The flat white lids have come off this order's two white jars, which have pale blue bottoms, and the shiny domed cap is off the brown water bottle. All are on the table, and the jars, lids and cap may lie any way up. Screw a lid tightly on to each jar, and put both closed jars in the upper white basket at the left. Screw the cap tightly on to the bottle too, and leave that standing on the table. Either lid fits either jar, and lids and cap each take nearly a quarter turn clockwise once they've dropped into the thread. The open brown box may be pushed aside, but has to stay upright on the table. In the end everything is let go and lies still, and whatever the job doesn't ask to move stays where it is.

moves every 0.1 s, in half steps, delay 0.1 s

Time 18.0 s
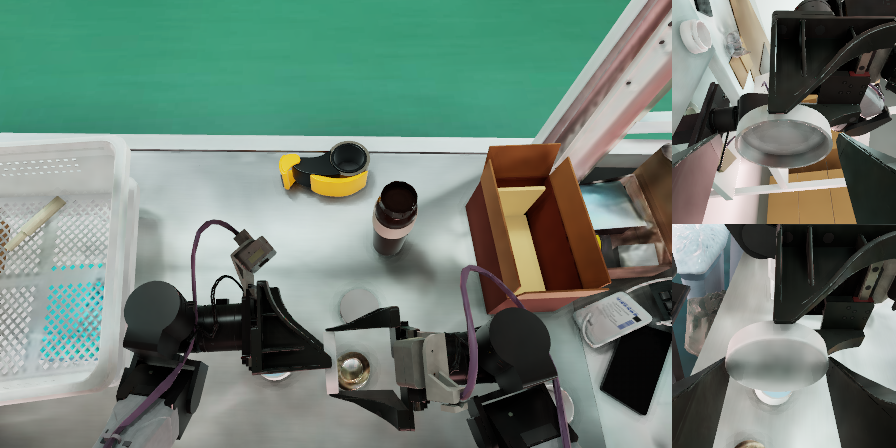C565 R498630271400500493493474596072 L498631275600501507503403476087

R552502525540512502490 L486530539475478508500
R561504536568518500490 L490548561476464522500
R566506544589522498490 L492560582477454534500
R557506540587522496490 L486574583489452555500
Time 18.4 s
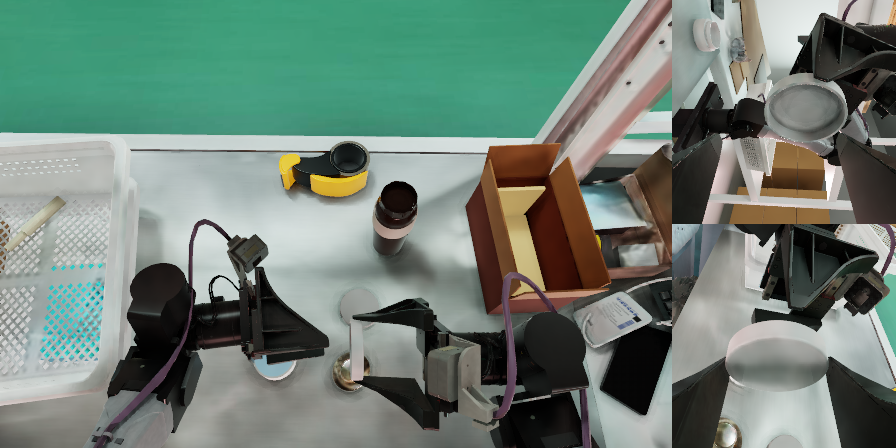C565 R507630275400500501501455589072 L497637280598510517511401500087

R545502532579518493490 L480584580493456570500
R528500523555512495490 L466594561498472588500
R517500516534506497490 L456600542498484600500
R509504509516504498490 L438594520499504612500
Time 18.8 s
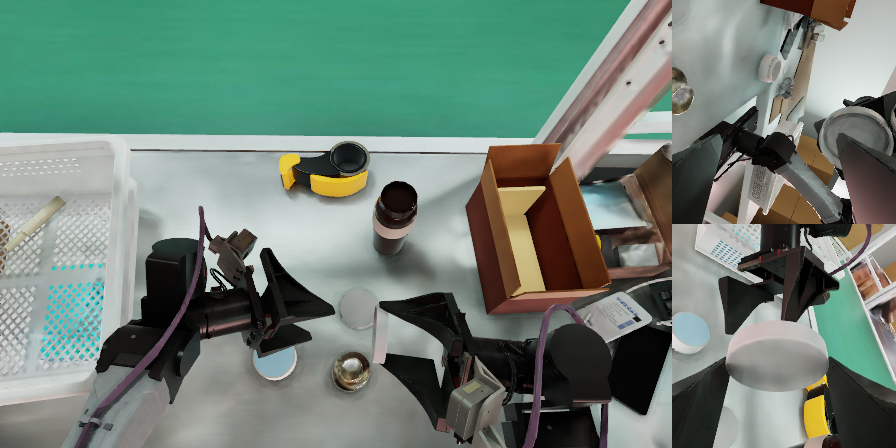C565 R513630279400500509506427568072 L494648289583548530543412522087

R507506509506504499490 L421588505499520618500
R507504509506504499490 L406578495495536618500
R507502509506504501490 L395570488491546616500
R505502507 L397566488488550603500
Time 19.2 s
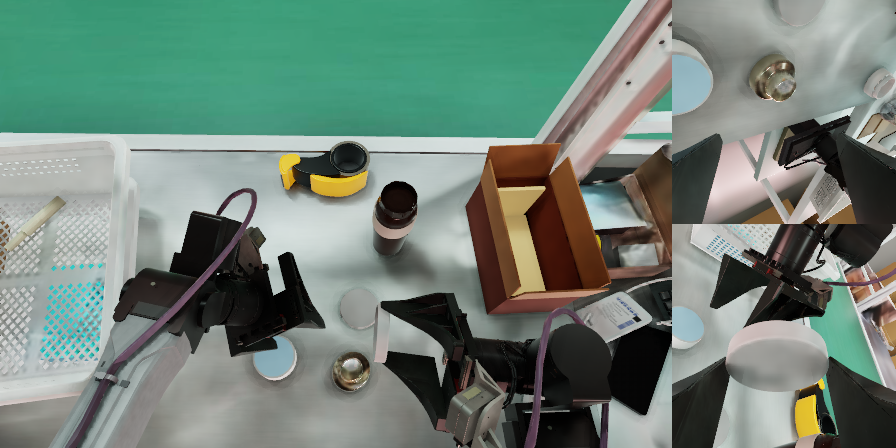C565 R513630279400500509506424564072 L484658286545588515585453522087

R504508504 L403562489485552591500
R502508502492502499490 L434568494488540565500
R502506502494502499490 L462574498492530541500
R502496502 L482564496494518524500
